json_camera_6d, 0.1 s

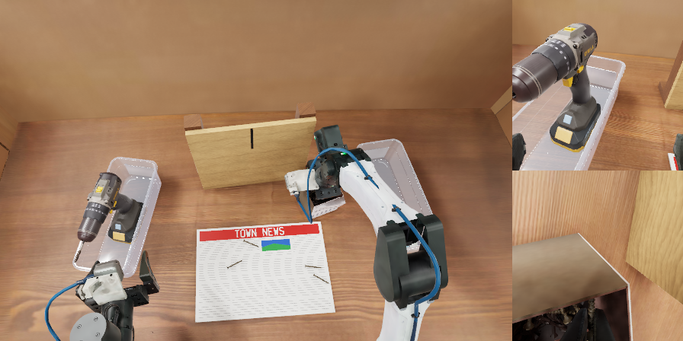R 162 35 952, -13 21 97, -20 -96 18, 5. L -282 193 721, -20 -72 66, 98 -20 7, 95. Camera 933, -1 -47 -88
{"right": {"position": [0.162, 0.035, 0.952], "rotation": [-0.970, 0.173, -0.169, -0.203, -0.963, 0.179], "gripper": 0.005}, "left": {"position": [-0.282, 0.193, 0.721], "rotation": [-0.079, -0.664, -0.743, 0.977, -0.198, 0.073], "gripper": 0.095}}

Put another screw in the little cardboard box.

{"right": {"position": [0.166, 0.045, 0.957], "rotation": [-0.969, 0.178, -0.174, -0.211, -0.958, 0.196], "gripper": 0.000}, "left": {"position": [-0.282, 0.193, 0.721], "rotation": [-0.079, -0.664, -0.743, 0.978, -0.198, 0.073], "gripper": 0.095}}
